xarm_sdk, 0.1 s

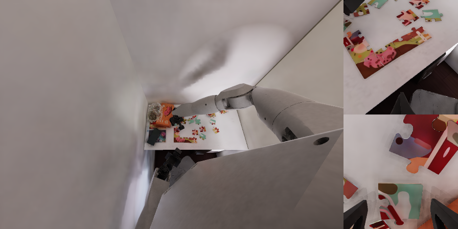R 458 -259 24, 0 -1 -100, 20 98 -1, 65. L 238 -92 136, 20 -75 -63, -97 -25 -1, 0. Base. Head -38 65. Camera 183 7 983, 35 -27 -90, -62 -79 0
right.set_servo_cartesian([458.2, -258.9, 23.7, -179.3, 0.0, 168.4])
right.set_gripper_position(614)
left.set_servo_cartesian([237.7, -92.1, 136.0, -179.4, -51.0, -76.0])
left.set_gripper_position(0)
base.move(0.0, 0.0, 0.0)
head.move(-38.3, 64.7)

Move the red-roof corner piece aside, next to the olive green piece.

right.set_servo_cartesian([457.5, -259.6, 22.9, -179.3, 0.0, 168.4])
right.set_gripper_position(569)
left.set_servo_cartesian([237.6, -92.0, 135.8, -179.4, -50.9, -76.0])
